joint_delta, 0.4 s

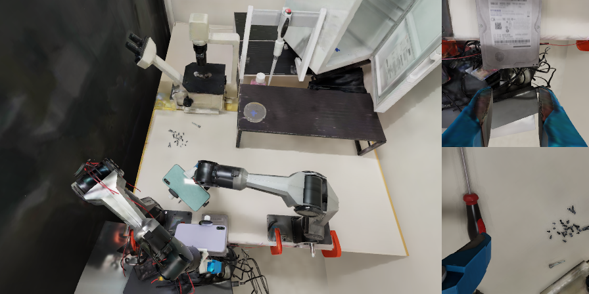R joints 79 106 -91 -16 67 79, 176 107 88, 33 17 -93, 56 76 34, 59. L joints -127 72 -53 13 66 5, -146 64 72, 1 -22 -98, -2 -97 22, 65. Camera -124 40 899, 46 1 -89, 5 -100 2

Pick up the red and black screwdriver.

R507506497495510495499 L500500500500500500499
